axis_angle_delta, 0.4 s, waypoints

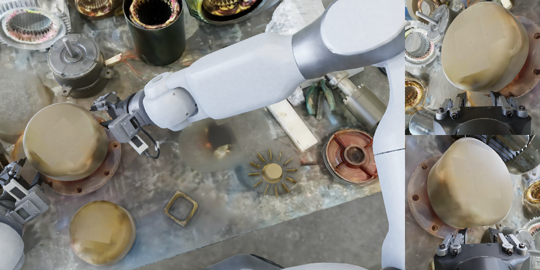R 571 134 131, 46 52 -72, 72 25 64, 41. L 510 309 130, 69 -12 -72, -72 -27 -64, 44. Camera 132 51 1000, 33 -14 -94, -38 -92 0

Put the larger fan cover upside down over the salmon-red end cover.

right position: -1.0 1.3 -3.6; rotation: 0.52 0.28 0.81 2.6; gripper: 4.1
left position: -0.1 -1.8 -3.6; rotation: -0.52 -0.22 -0.82 1.7; gripper: 4.4
